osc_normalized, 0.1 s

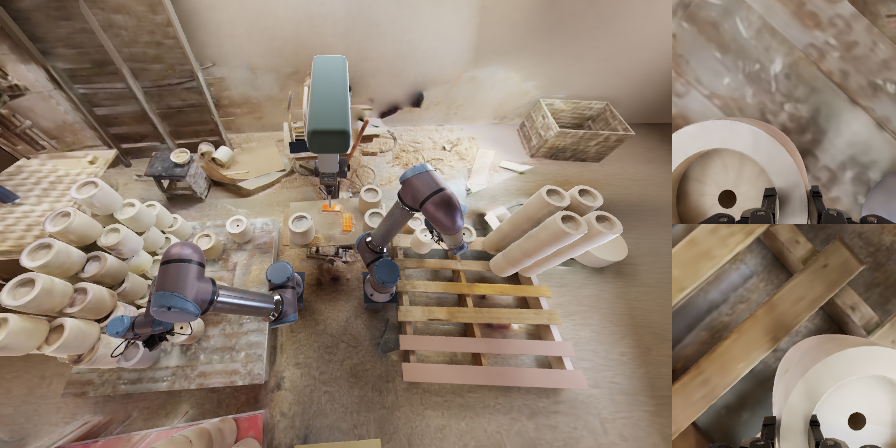R 291 -587 158, 0 1 -100, 71 71 0, 24. L -218 774 156, 0 0 -100, -71 70 0, 25. Camera -356 -5 1403, 52 -1 -86, 0 -100 0

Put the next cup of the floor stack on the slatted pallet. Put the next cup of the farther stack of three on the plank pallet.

[-0.119, 0.091, -0.014, 0.000, 0.000, 0.000, 1.00, 0.000, 0.000, 0.000, 0.000, 0.000, 0.000, 0.99]
